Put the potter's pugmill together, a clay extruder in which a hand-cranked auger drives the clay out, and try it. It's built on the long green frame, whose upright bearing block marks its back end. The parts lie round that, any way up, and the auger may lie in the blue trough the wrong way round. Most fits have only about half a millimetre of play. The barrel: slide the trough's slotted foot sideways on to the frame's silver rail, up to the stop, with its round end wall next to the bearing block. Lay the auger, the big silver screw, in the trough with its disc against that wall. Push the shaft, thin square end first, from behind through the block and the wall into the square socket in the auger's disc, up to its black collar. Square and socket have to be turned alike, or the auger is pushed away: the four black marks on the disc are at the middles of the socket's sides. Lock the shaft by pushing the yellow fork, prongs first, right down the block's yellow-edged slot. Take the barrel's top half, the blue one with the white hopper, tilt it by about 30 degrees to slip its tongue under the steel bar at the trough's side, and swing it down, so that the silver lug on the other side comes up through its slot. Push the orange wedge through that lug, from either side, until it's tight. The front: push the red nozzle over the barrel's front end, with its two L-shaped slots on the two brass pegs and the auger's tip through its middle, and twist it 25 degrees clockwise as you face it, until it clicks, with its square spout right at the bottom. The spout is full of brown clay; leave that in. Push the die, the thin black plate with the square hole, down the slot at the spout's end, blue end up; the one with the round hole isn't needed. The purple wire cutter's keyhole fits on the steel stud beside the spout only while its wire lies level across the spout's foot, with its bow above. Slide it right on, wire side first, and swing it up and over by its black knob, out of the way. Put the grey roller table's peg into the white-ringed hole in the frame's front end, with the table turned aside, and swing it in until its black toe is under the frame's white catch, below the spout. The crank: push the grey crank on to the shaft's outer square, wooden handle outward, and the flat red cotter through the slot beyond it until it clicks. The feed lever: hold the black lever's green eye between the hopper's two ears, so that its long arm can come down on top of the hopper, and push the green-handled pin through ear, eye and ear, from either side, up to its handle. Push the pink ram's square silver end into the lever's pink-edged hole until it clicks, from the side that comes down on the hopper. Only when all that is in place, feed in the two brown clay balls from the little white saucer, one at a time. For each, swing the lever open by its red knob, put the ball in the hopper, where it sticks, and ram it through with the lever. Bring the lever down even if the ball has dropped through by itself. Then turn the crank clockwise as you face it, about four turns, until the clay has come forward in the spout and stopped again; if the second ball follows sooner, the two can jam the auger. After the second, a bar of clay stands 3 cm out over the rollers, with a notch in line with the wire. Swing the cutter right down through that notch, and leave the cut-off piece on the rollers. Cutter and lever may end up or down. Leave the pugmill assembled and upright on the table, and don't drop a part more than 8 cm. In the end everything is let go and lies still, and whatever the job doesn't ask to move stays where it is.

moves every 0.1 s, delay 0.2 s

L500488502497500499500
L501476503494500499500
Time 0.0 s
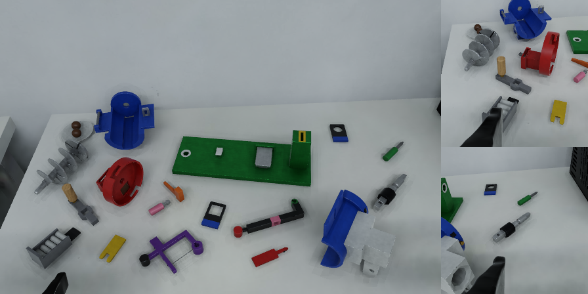C546 R580598301502534594600507496100 L436598299506533594600503492100

L501459515486500498500
L502449526480499498500
L504453545477498498493
L505462557475497500493
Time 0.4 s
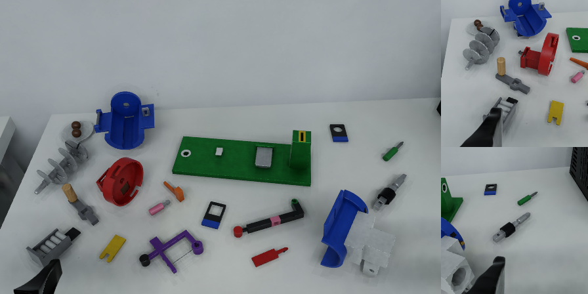C546 R580598301502534594600507496100 L436590301506542590600501493100

L509479568476495502481
L511490573478494503485
L514503575481493505478
L516511575483493506485
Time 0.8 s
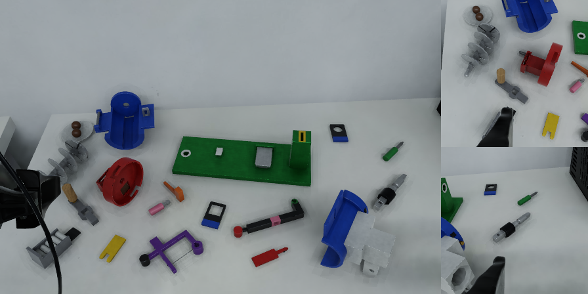C546 R580598301502534594600507496100 L438579320503566575600500496083

L520521572486492507478
L521528569488492508485
L523534565491492508478
L523539562492493508484
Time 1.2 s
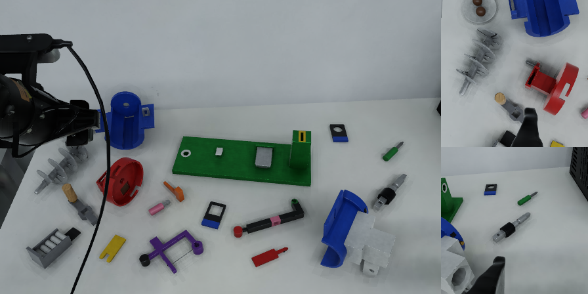C546 R580598301502534594600507496100 L443585344492580559600507503055

L523546556493493509485
L523550552494493509492
L520549543496494508500
L516546536498495507500
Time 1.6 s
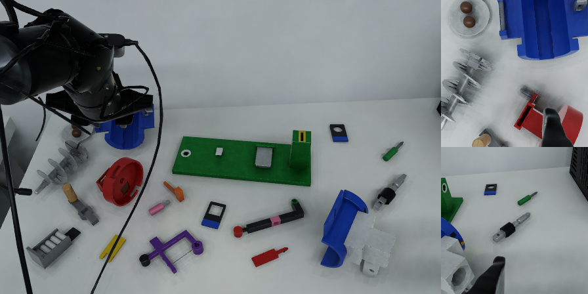C546 R580598301502534594600507496100 L451599364480585549598518509032

L510534525499496505500
L506523518500497504500
L503509510
L502501506
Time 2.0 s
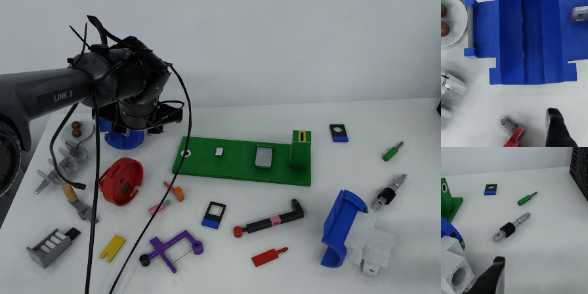C546 R580598301502534594600507496100 L455615375472585545596525513030

L502497503
L502496502
L502497502
L502498501
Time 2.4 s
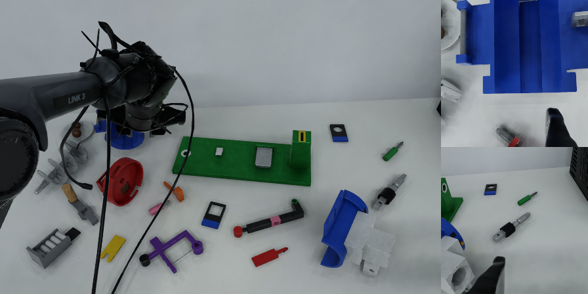C546 R580598301502534594600507496100 L455617377470584545595526514030

L502498501
hold
hold
hold
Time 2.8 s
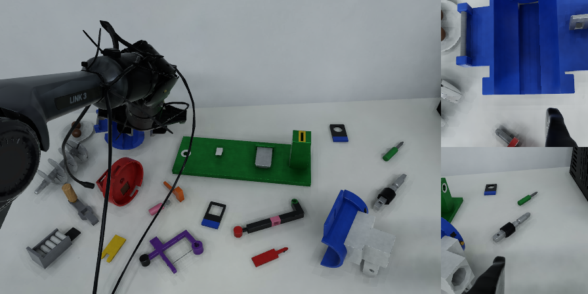C546 R580598301502534594600507496100 L456617377470584545595527514030

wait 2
L498506504
L496512507
L496512507
L495511508
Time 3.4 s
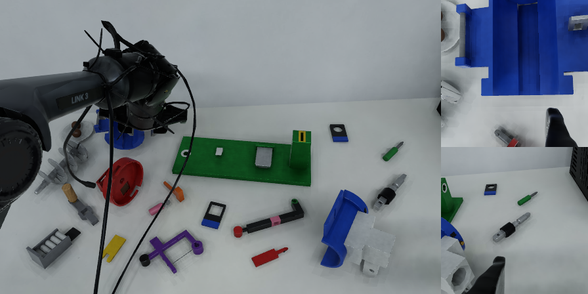C546 R580598301502534594600507496100 L456618377469584545595527514030

L495509510
L495508510503500498500
L495507509
L495507508
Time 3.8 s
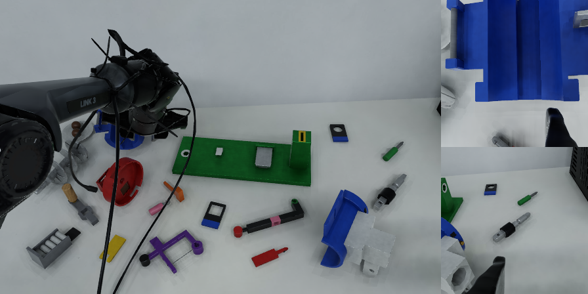C546 R580598301502534594600507496100 L455622379469584544595528514030

L495509506
L495507504
L496506504
L495506505
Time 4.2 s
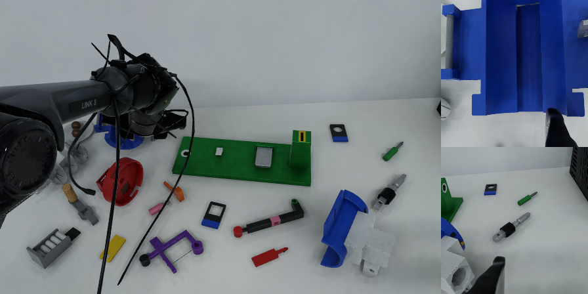C546 R580598301502534594600507496100 L454624381470584545595527514030

L496505505
L497503504
L498500503
L498499503
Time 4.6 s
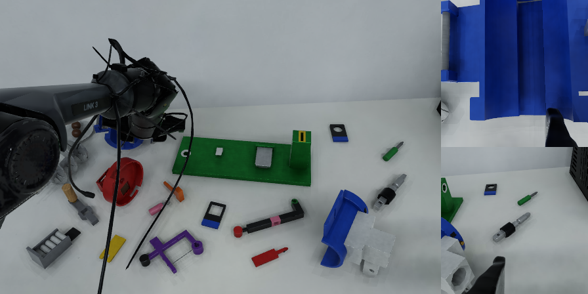C546 R580598301502534594600507496100 L453626381469584545595527514030

L498499503
L498499503
L498499503
L499499502
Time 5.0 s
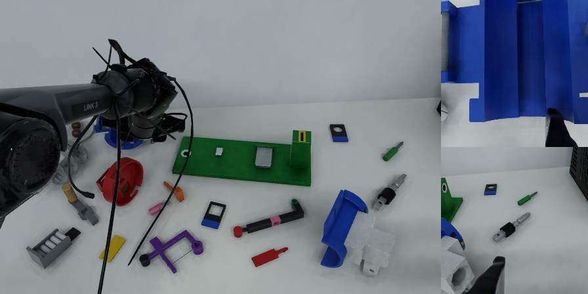C546 R580598301502534594600507496100 L453626381470584545595527514030

hold
hold
hold
L500500500500500500470
L500500500500500500470
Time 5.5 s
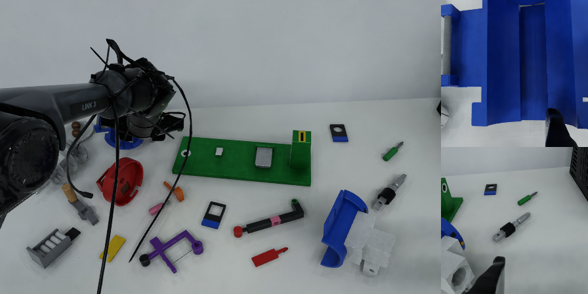C546 R580598301502534594600507496100 L453626382470584545595526514030

L500500500500500500484
L500500500500500500489
L500500500500500500489
L500500500500500500489
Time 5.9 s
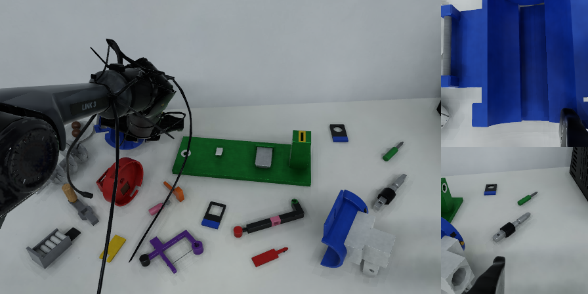C546 R580598301502534594600507496100 L453626382470584545595526514012

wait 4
R498488501497498497500 L500495500
R496476503493495494500 L500490500
R489461513485488487500 L500483499
R483452523479481481500 L500477499
R477457538476475478495 L513475496497511502490
R484474531483481483495 L513479496497511502490
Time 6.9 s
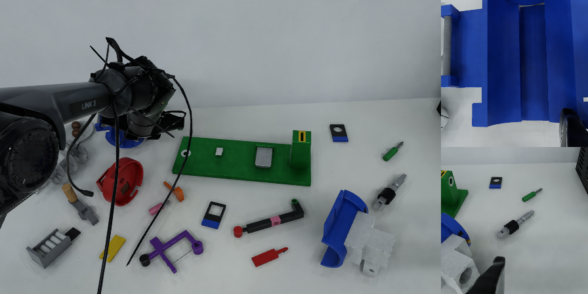C546 R577591303498545589600500502100 L453625382470584545595526514012

R481481538483478485500 L522481494494519504490
R475489548481474487489 L529477488492527505490
R470492562479468485489 L534470481490536506490
R466503567481466488484 L532463474491540505490
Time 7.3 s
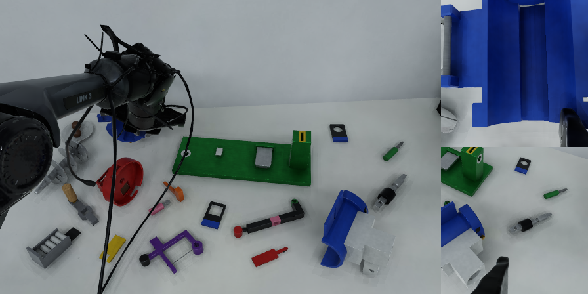C546 R571581315488565575594484529093 L456621381473586544595530499012

R465513567483466490489 L528460469492541505490
R464525563485466493485 L522463462492541503490
R464531560487466496489 L518467457492541503490
R464539555489467499485 L519474452492540500490
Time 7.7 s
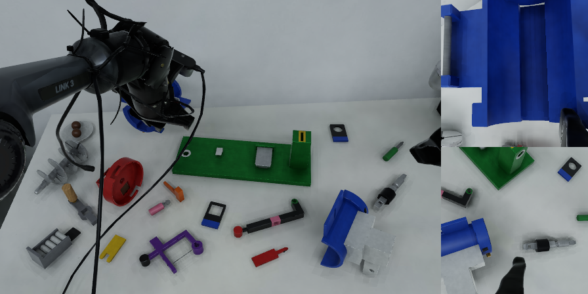C546 R561584337476583551575483564073 L465610375488589544583533456012

R463544551491468501489 L519478451492540498490
R463550545493469503489 L524486452492539494490
R463554540494470504494 L528492455492539492490
R467551530495474505500 L535500462494539489490
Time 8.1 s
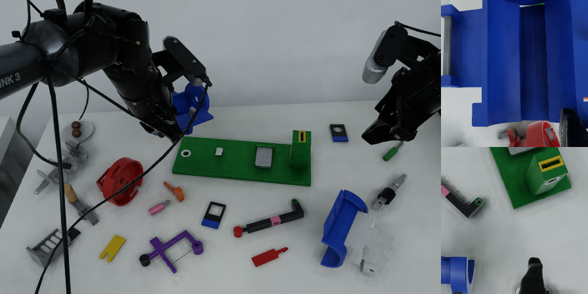C546 R550598357463589529548492587055 L471602361506593537555527421012

R470548522496477505500 L540505468496539487490
R477534512497484504500 L544512480501537485490
R482523507499489503500 L546517489504536484490
R489509502500494502500 L544529502506530486490
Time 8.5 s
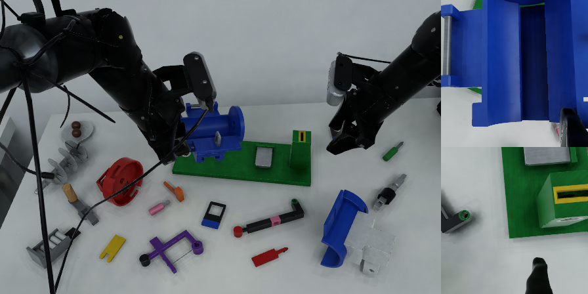C546 R541617367454588512524499597051 L481602350529593523519518403012

R493501501500496502500 L540538511507525489490
R495497501 L529534513506515492490
R496496500 L520526511504509495490
R497497499 L514513507503503496490
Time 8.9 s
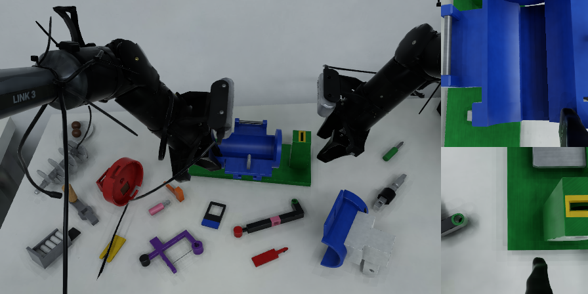C546 R538622368452587509518500598051 L493613351547587514488522403012

R497497498 L510507504502501497490
R497498499 L509506501501500497490
R498499499 L508508499
L507508497
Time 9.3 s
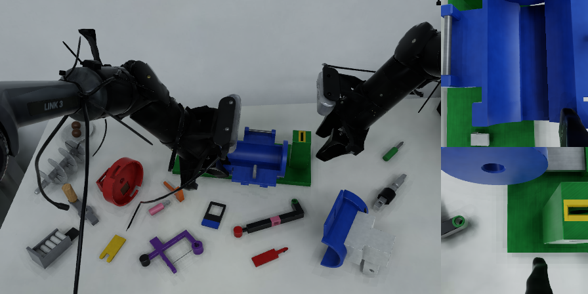C546 R537621368451587508517500599051 L496619354550586514484525405012

L506508495
L506505494
L506503494
L506501495
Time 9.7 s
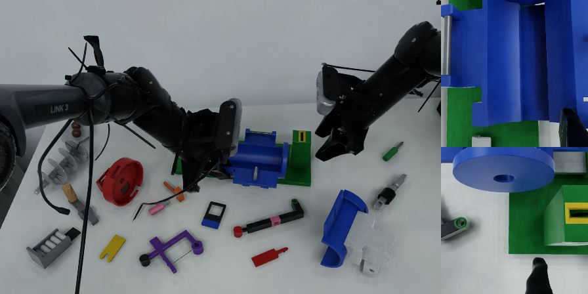C546 R537621368451587508516500599051 L496622355550585515484526405012

L506500495
L506500494
L506500494
L505500495
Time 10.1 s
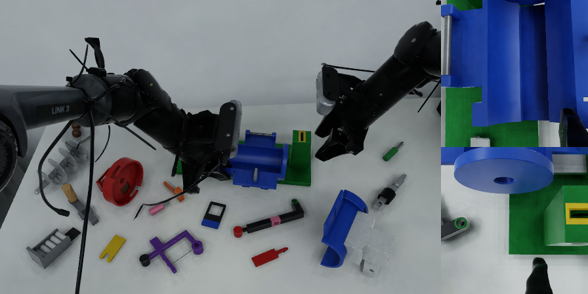C546 R537621368451587508516500599051 L496622354550585515484526405012

L503499497
hold
hold
hold
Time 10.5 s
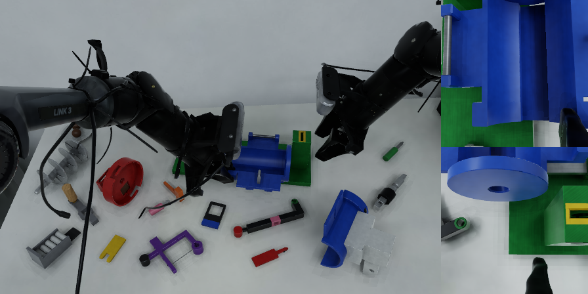C546 R537621368451587508516500599051 L498623353552585514485525404012

R496505501 L501501499
R493510501 L502502499
R494509501 L502502499500500499490
R494509502
R495508503
R495509503
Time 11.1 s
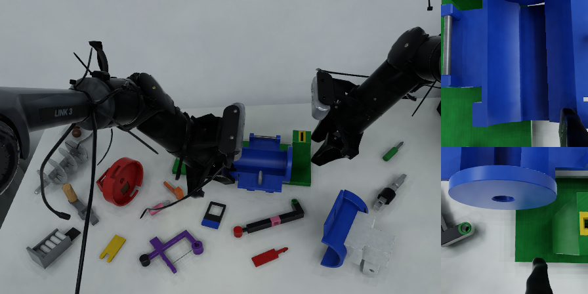C546 R535623367451587506515502599051 L498623353552584514485525404012

R495510502
R496510502500501500488
R497510502500501500488
R497509502500501500494
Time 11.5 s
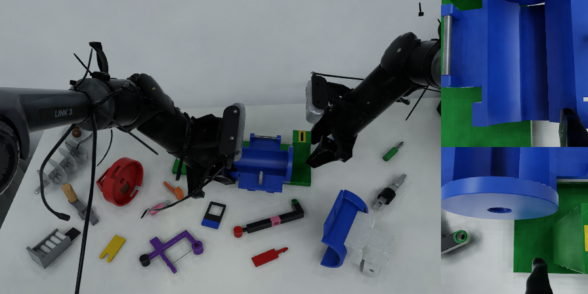C546 R533625368451587506515502599048 L498623353552584514485525404012

R498506502501501500460
R499503503502501500460
R500502501501501500471
R500502501501501500471
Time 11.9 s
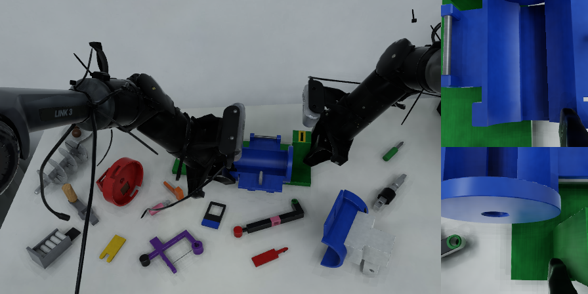C546 R532627368451587506515501599030 L498623353552584514485525404012

R500502500500500500471
R500502499
hold
hold
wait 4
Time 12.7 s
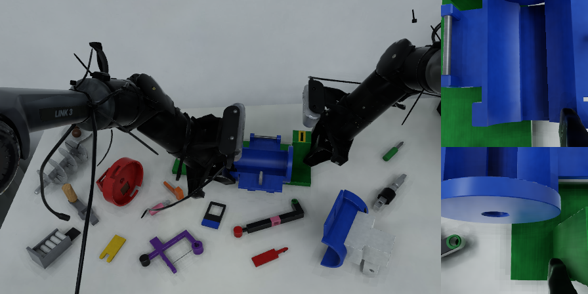C546 R532627368450587507515501599030 L498623353552584514485525404012

hold
L499500502
L499499504
L499499505
L500499506
L500499507
L500499506
L499499504
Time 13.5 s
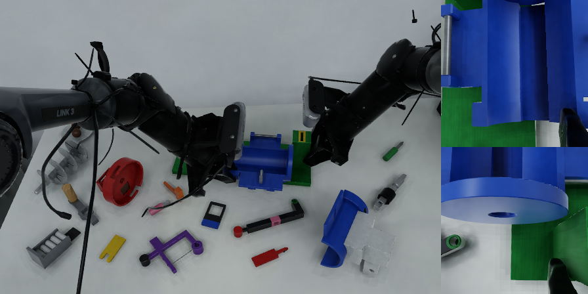C546 R532627368450586507515501599030 L498623354553584515485526405012

L499499503
L499499503
L499499503
L499499503
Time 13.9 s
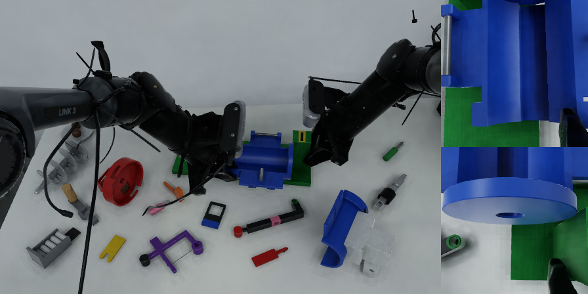C546 R532627368450586507515501599030 L499623355553584515485526405012

L499499502
L499499502
hold
hold
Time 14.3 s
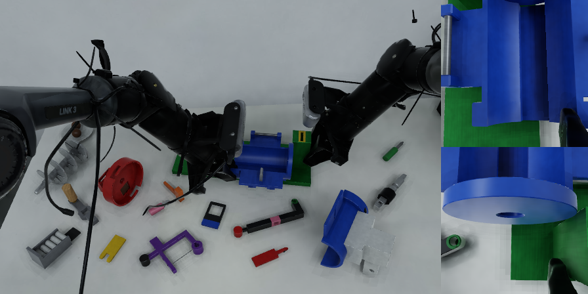C546 R532627368450586507515501599030 L499623355553584514485525404012

L498500499
L497499497
L498499499
L498500500
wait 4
L499500502
L500500504
L501499505
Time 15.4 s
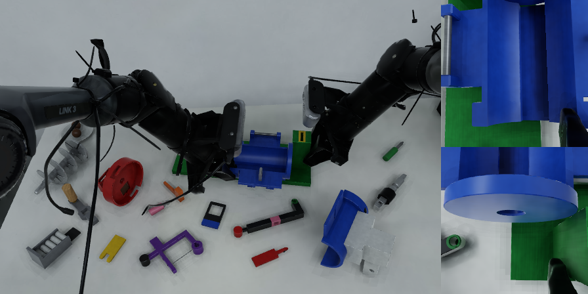C546 R532627368450586507515501599030 L498623355552584514484526405012

L501499507
L501499506
L500499504
hold
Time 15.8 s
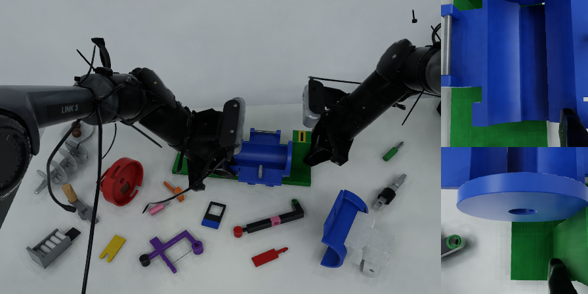C546 R532627368450586507515501599030 L498623357553584514485526405012

hold
hold
L500500505
L501500509
L501499511
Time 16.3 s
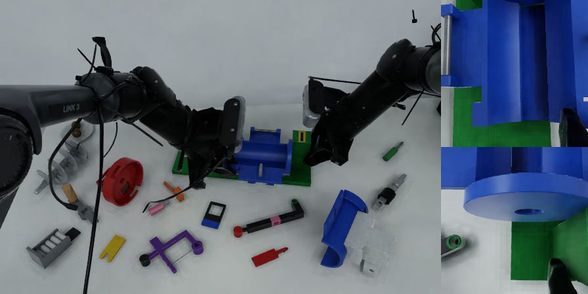C546 R532627368450586507515501599030 L499623357553584514485526405012

L502500511
L501500511
L502500512
L502500511
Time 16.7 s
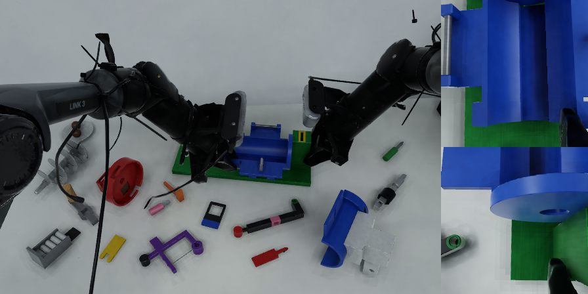C546 R532627368450586507515501599030 L499623361553584514485526405012

L502500511
L501500510
L501500509
L501500507
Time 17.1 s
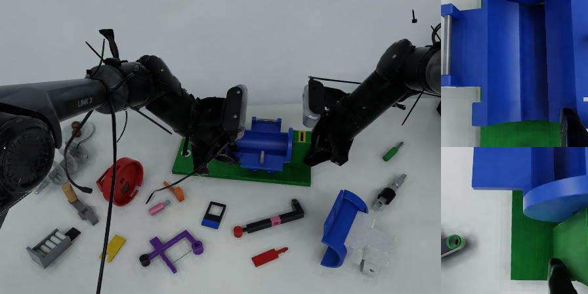C546 R532627368450586507515501599030 L500623365553584515485526405012

L501500507
L502500508
L502501508
L502501508
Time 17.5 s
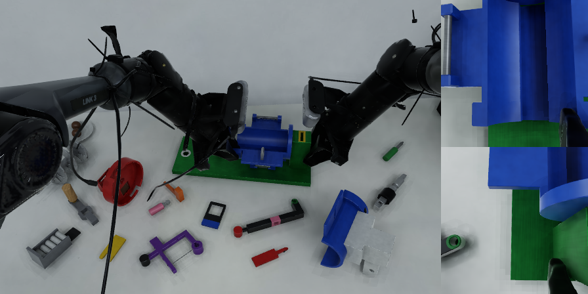C546 R532627368450586507515501599030 L500623366553584513484525404012

L502501507
L502501507
L502501507
L502501507
